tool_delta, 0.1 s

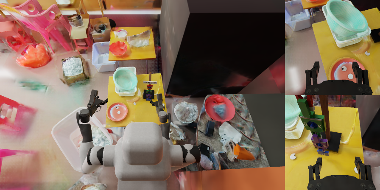R 121 1242 587, -12 56 82, 99 -2 15, 72. L -324 1120 545, 23 58 78, 96 0 -28, 72. Camera 1414, 0 89 46, 100 0 0

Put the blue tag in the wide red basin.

R497499501500499500500
